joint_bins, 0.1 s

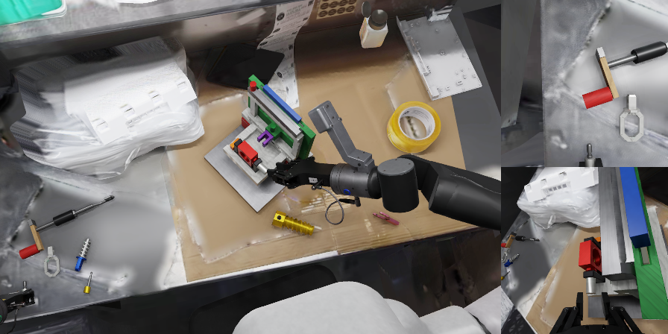R joints 13 69 -43 -127 98 21 -19, 374 -92 135, 51 61 -61, 35 -79 -50, 23. L joints -45 91 80 -97 -81 39 -5, 331 484 17, 26 -5 -96, -18 -98 0, 13. Camera 108 61 1099, 29 -10 -95, -34 -94 0

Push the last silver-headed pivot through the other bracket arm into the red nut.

131 127 129 123 130 130 120 87 127 130 127 126 128 130 128 0
